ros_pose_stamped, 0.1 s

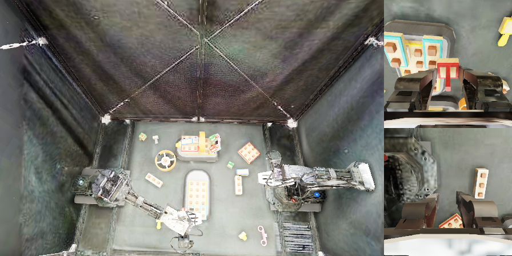R 1 -333 201, -1 0 -100, 0 100 0, 27. L -123 60 128, 32 3 -95, -8 100 1, 30. Camera -219 19 1228, 44 2 -90, 3 -100 0
right_pose: {position: {x: 0.0009, y: -0.3331, z: 0.2008}, orientation: {x: 0.002, y: -1.000, z: -0.001, w: 0.005}}
right_gripper: {position: 0.0268}
left_pose: {position: {x: -0.1233, y: 0.0600, z: 0.1284}, orientation: {x: -0.038, y: 0.986, z: 0.009, w: 0.162}}
left_gripper: {position: 0.0305}

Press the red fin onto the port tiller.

right_pose: {position: {x: 0.0010, y: -0.3332, z: 0.2008}, orientation: {x: 0.002, y: -1.000, z: -0.001, w: 0.005}}
right_gripper: {position: 0.0272}
left_pose: {position: {x: -0.1161, y: 0.0429, z: 0.1392}, orientation: {x: -0.015, y: 0.986, z: -0.007, w: 0.165}}
left_gripper: {position: 0.0000}
